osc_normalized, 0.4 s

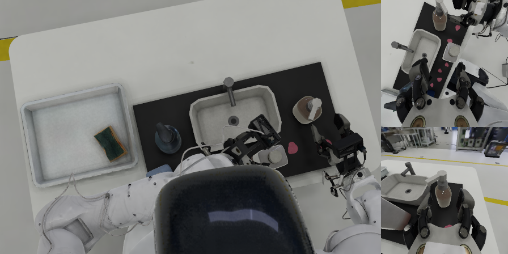R 302 -356 136, 96 25 -13, 25 -97 0, 63. L 243 -145 236, 23 -57 -78, -89 -45 7, 64. Camera 160 20 1348, 15 -2 -99, -16 -99 0

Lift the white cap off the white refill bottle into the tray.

[0.000, 0.000, 0.000, 0.000, 0.000, 0.000, -0.03, -0.053, -0.100, -0.007, 0.084, -0.014, -0.084, -0.05]
